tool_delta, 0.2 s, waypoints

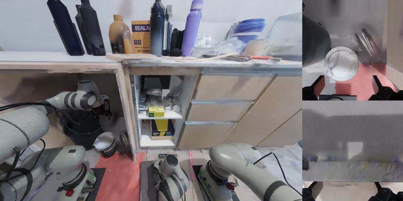R 91 915 225, -14 99 -2, -10 1 100, 88. L -387 520 517, -1 99 14, 100 1 4, 88. Camera 949, 1 54 84, 100 -2 0

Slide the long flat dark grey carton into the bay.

R527498503500502501500 L500500500500500500500
